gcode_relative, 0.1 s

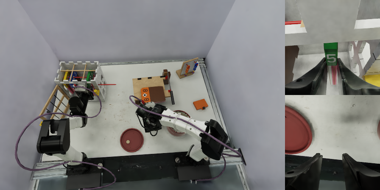R 168 -86 109, 21 3 -98, 14 -99 0, 34. L 451 285 156, 99 -13 -3, -13 -99 -1, 14. Camera -99 -21 995, 49 -3 -87, -7 -100 -1

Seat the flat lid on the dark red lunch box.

T1 G91 G1 X-1.4 Y11.9 Z-7.7 A0.2 B0.3 C0.7 S33.7
T2 G91 G1 X0.0 Y0.6 Z0.0 A0.0 B0.0 C0.0 S0.0
